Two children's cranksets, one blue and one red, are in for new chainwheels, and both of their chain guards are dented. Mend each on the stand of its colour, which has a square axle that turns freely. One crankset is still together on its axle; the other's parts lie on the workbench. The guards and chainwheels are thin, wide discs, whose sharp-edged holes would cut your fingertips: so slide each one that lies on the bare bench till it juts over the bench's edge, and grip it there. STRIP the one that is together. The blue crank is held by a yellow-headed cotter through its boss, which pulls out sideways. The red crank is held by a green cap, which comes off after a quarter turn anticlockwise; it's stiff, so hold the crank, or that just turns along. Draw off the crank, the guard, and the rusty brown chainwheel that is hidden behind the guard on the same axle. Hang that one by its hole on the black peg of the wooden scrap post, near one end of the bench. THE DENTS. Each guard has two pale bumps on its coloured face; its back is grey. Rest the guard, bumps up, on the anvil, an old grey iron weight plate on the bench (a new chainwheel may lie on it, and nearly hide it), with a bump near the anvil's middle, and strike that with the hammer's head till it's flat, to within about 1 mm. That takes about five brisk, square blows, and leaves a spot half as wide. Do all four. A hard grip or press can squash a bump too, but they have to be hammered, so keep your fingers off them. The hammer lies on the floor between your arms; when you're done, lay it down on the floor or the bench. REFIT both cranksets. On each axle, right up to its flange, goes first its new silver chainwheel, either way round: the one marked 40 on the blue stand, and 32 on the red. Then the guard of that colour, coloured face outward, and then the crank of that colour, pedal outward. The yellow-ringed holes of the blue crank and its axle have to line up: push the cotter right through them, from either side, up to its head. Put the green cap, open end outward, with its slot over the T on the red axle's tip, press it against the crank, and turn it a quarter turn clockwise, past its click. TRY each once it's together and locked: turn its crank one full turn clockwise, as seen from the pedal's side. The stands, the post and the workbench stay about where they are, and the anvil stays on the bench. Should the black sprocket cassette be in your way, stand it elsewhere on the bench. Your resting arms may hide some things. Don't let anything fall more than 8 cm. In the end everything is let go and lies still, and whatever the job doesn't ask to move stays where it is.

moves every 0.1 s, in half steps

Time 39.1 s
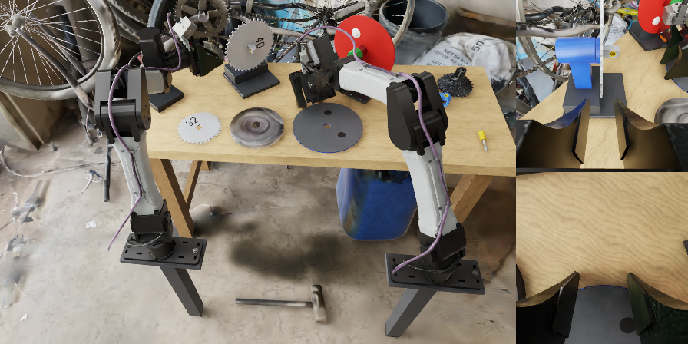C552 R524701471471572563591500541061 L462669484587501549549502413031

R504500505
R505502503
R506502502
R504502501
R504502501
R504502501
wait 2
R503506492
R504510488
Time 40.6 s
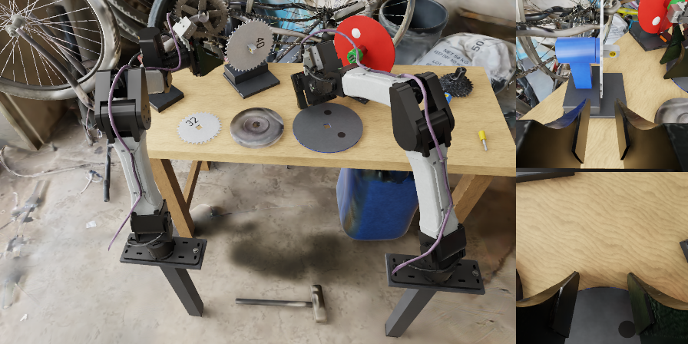C552 R525701471470566569591500540061 L462669484587501549549502413031

R522520430486500492500
R526522425486500492500
R527522424486500492500
R525522422486500492500
R524522424486500492500
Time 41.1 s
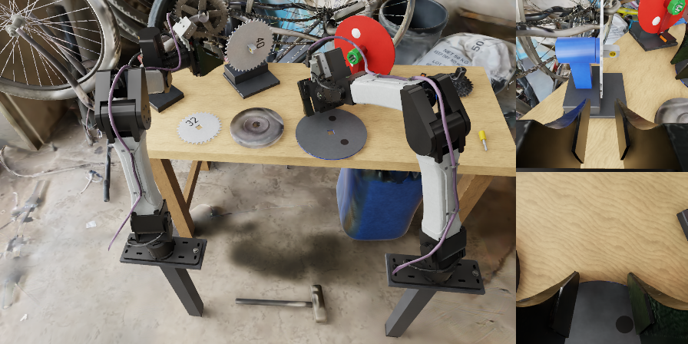C552 R529701463470566569592500540061 L462669484587501549549502413031

R521522425486500492500
R520522426484498491500
R516518433484498491500
R513514440484498491500
R510510444486498492500
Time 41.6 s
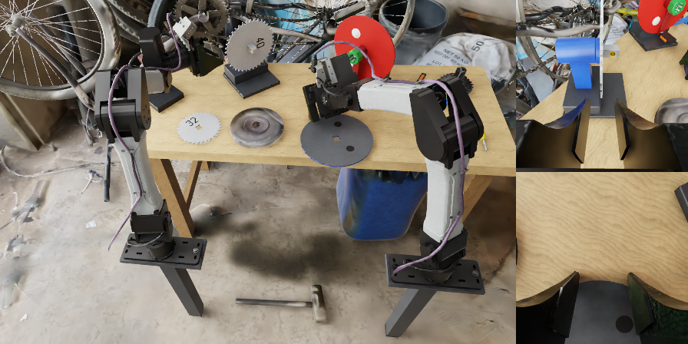C552 R532701458471566569592500539061 L462669484587501549549502413031

R509506445486498492500
R509504445486498492500
R508500447486498492500
R505500452487496494500
R504500456487496494500
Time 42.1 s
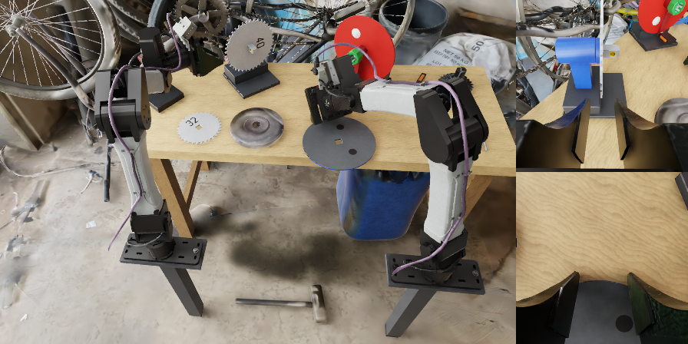C552 R534701455471567568592500539061 L462669484587501549549502413031

R502500460489496495500
R501500461489496495500
R501500461489496495500
R501500461489496495500
R500500466492498494500
R499500477493498495500
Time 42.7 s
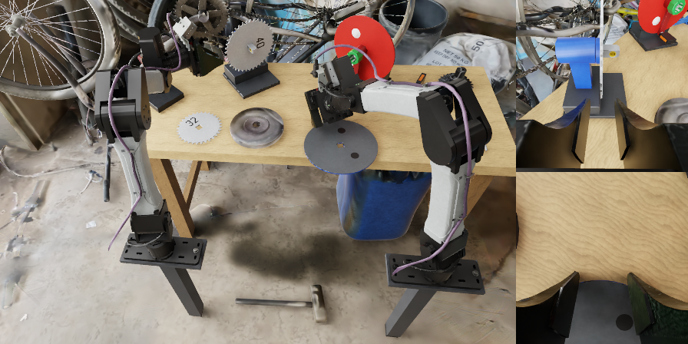C552 R534701451472571565592500540061 L462669484587501549549502413031

R500498490
hold
R503498502
R502496504
R502496504
R502496504
R500498503
R500498503
R500498503
R502496504
